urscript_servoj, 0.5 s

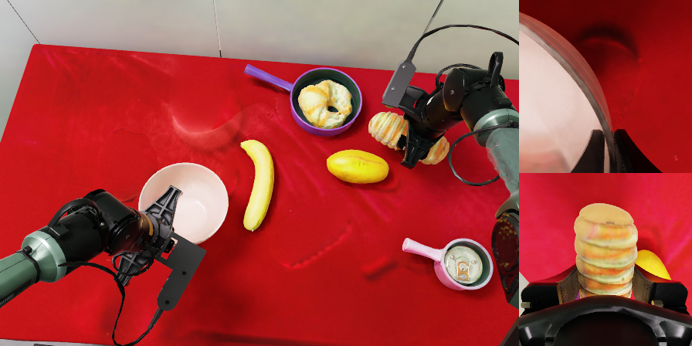R joints 5 122 -92 3 55 -65, 455 -268 95, 13 7 -99, -91 41 -10, 56. L joints -31 89 -43 1 42 83, 229 165 110, 14 -1 -99, -90 43 -13, 5. Camera 73 -12 863, 35 2 -93, 7 -100 0
servoj([0.0877, 2.1333, -1.6062, 0.0589, 0.9609, -1.1388]) # right
rq_move(112) # right
servoj([-0.5437, 1.5543, -0.7524, 0.0095, 0.7321, 1.4469]) # left
rq_move(242) # left

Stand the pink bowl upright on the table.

servoj([0.0449, 2.3175, -1.7531, 0.0536, 0.9638, -1.0839]) # right
rq_move(114) # right
servoj([-0.7702, 1.4419, -0.5628, 0.0087, 0.6144, 1.4395]) # left
rq_move(247) # left
